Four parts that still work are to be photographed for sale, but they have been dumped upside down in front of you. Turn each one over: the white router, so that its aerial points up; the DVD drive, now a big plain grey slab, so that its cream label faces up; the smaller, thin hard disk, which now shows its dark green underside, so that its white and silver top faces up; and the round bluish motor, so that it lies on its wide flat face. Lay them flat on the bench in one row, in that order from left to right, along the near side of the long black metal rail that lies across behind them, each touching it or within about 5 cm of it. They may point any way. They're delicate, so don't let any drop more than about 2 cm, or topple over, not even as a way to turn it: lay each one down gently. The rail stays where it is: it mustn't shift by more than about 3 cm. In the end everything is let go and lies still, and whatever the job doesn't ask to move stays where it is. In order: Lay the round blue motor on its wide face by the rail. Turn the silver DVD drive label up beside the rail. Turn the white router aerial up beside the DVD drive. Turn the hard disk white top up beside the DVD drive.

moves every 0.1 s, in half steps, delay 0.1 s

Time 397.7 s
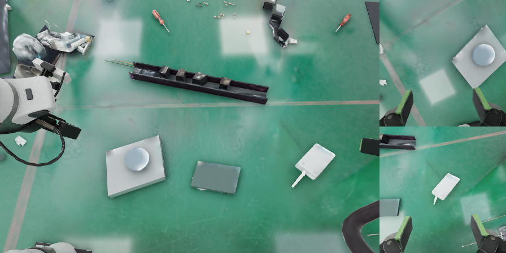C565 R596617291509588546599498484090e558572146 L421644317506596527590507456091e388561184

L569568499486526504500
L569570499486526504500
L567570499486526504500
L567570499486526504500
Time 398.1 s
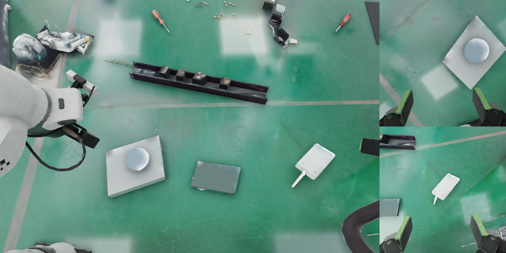C565 R596617291509588546599498484090e558572146 L430655315505598520583507444091e389554196

L569568501486526504500
L571566503486526504500
L572564505486526504500
L572564505485526505500
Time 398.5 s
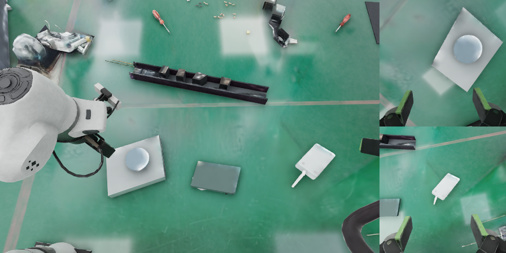C565 R596617291509588546599498484090e558572146 L437664313504599514576506436091e391550206

L574566506485524505500
L574568506485524505500
L574568506484524503500
L558550509488518502500
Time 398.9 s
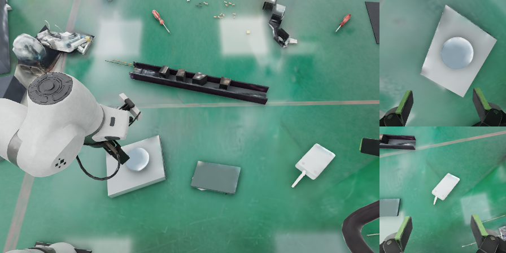C565 R596617291509588546599498484090e558572146 L445673312502600507569504427091e396546219

L552546510490516502500
L546542509492514499500
L544538507494514499500
L535530506494512499500
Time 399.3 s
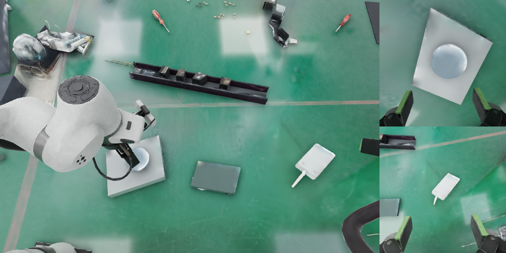C565 R596617291509588546599498484090e558572146 L451681312500600502563502422091e402545230

L530528507496508499500
L524524508498506498500
L522524509
L519522507
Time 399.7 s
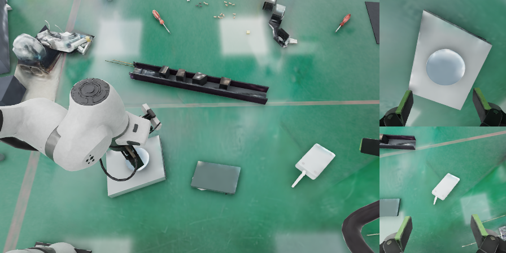C565 R596617291509588546599498484090e558572146 L453685312499600500561501421091e405545235

L517522507
L517520507
L515518508
L515512508
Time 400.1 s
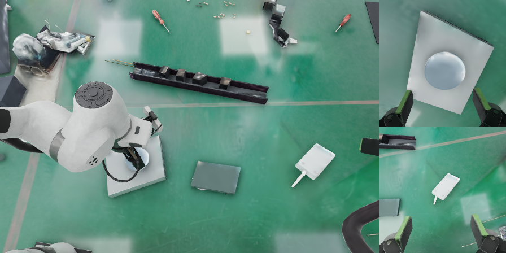C565 R596617291509588546599498484090e558572146 L454688312499600500561500421091e406545238

L513508508
L513504508
L513502508
L513500508
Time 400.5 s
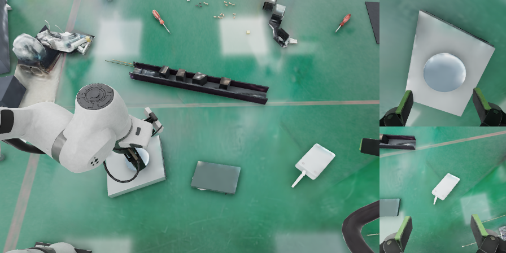C565 R596617291509588546599498484090e558572146 L454689312499600500561500421091e407545239

L513500508
L511500506
L509500505
L507502503
hold
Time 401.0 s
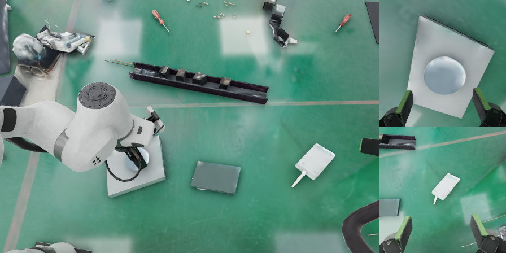C565 R596617291509588546599498484090e558572146 L455689313500600500560500420091e408545240

hold
hold
hold
hold
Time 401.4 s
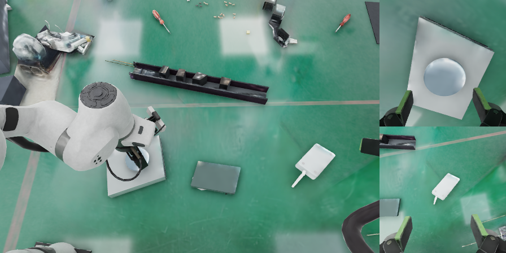C565 R596617291509588546599498484090e558572146 L455689313500600500559500420091e408546241

L504516501
L509532503
L509532503
L506540501
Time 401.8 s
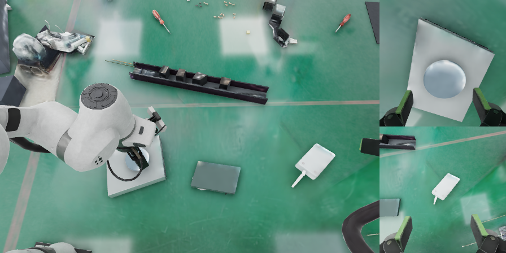C565 R596617291509588546599498484090e558572146 L456691313500600501559500420091e409546242

L504538501
L502536502
L500532502
L500526502
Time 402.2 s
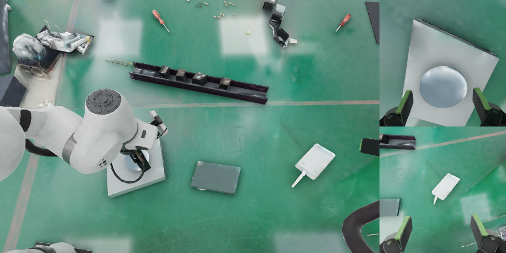C565 R596617291509588546599498484090e558572146 L457697313501600500559499419091e412547247

L498524502
L498518502
L496516501
L494516499
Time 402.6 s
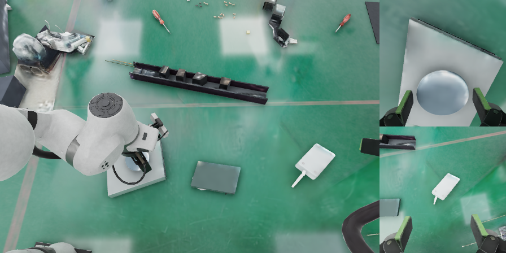C565 R596617291509588546599498484090e558572146 L457700313501600499559499419091e413548250

L494514499
L494510499
L494506499
L494502501
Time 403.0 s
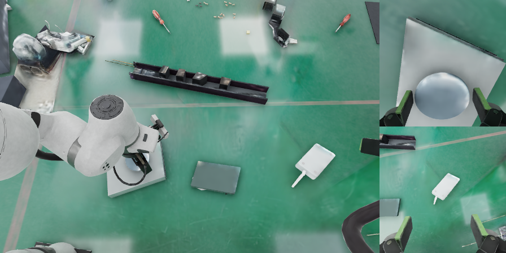C565 R596617291509588546599498484090e558572146 L457701312501600499559499419091e414548252

L494500501
L494500501
L494500501
L494500499
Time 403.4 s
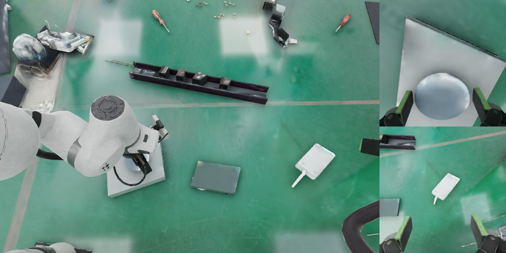C565 R596617291509588546599498484090e558572146 L457701312500600500559500419091e414548252

L494500499
L494500499
L496500499
hold
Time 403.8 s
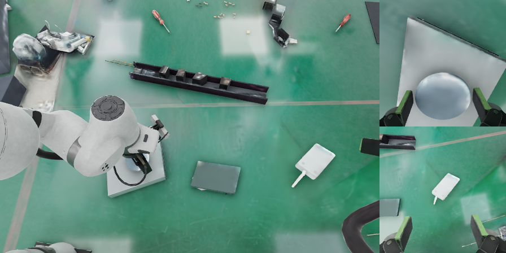C565 R596617291509588546599498484090e558572146 L456701313500600500560500420091e414548252

hold
hold
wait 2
L500498500500500500460
L500498500500500500460
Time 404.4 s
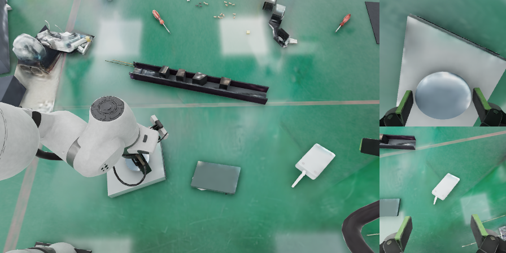C565 R596617291509588546599498484090e558572146 L456702312500600500560500420090e414548252

L500498500500500500460
L500498500500500500460
L500498500500500500460
L500498500500500500460
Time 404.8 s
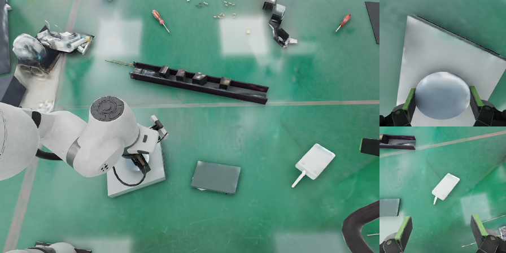C565 R596617291509588546599498484090e559572146 L456702312500600500560500420079e414548252

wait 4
R481510509494502515500 L500476500
R463520520489504530500 L500454500
R446528529483506543500 L512434502498500490490
R439530534477506548500 L525422502495500483490
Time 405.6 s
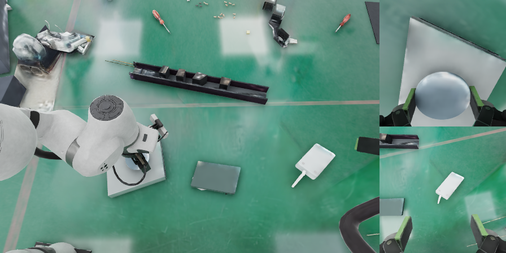C565 R593619292504590544598504483090e560570148 L456700313501600501560500420079e413548250

R437528538476508550500 L545422503493502469490
R437524538474508553500 L563428502489506459490
R439524538474508553500 L575436502488508451490
R439522538474508553500 L582442505488508447490
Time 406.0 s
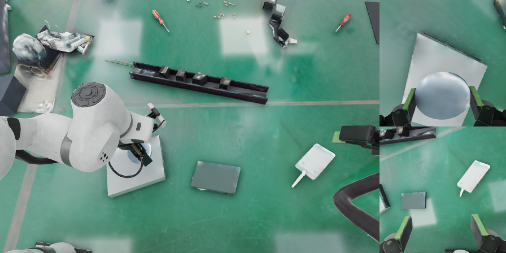C565 R582625297480591535593529478090e568561158 L463689315518598499561488422079e409546243

R439522538474508553500 L586444508489508445490
R439520538474508553500 L591442512489508445490
R439520538474506553500 L595440513491508443490
R440520540476506552500 L598438517491508443490
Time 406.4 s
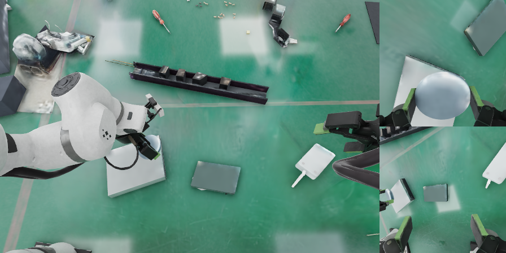C565 R573630302457586527582549470090e575554169 L473682317542591495555470422079e408546242

R440520540476506550500 L598438519492508440490
R442520540476506550500 L599440521492506440490
R442520540478504550500 L597444525492506440490
R444520541478504550500 L597446527493506442490
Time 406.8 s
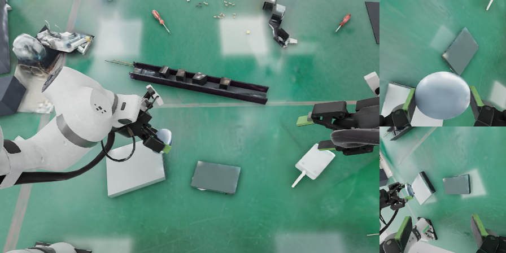C565 R564634306440577521567563461090e579550180 L482674318562578492546455423079e408546243

R444520541480502550500 L596448531493504442490
R444522543480502550500 L597448535494504440490
R444522545480504550500 L595448537494504440490
R446524545480504550500 L593448540496502440490
